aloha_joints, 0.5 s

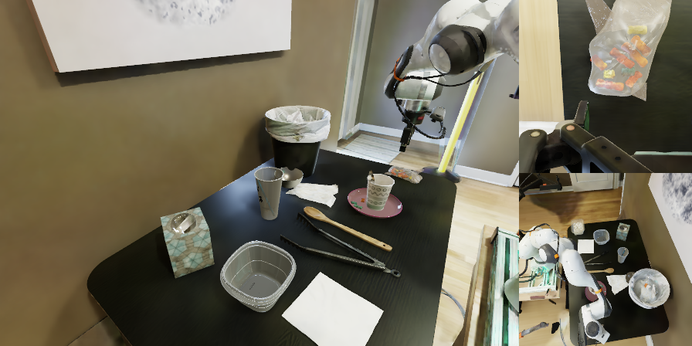R joints -23 53 -40 -86 40 125 -80, 421 -573 132, 3 0 -100, -8 100 0, 87. Camera 208 586 566, 60 -65 -47, -75 -67 -3
[-0.409, 0.931, -0.691, -1.493, 0.701, 2.187, -1.402, 0.99]

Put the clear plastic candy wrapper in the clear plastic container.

[-0.414, 0.970, -0.685, -1.447, 0.674, 2.177, -1.361, 0.99]
